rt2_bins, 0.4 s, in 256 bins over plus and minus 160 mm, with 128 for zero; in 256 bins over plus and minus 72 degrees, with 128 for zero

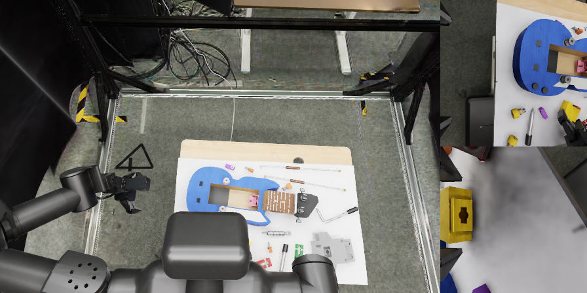R 132 -115 20, 52 -31 -80, 51 86 1, 85. L 300 260 191, 0 -42 -91, -100 0 0, 107. Camera 59 -16 1364, 36 -1 -93, 3 -100 2

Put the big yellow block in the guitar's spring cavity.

0 128 128 128 128 128 128 189 128 128 128 128 128 128 0
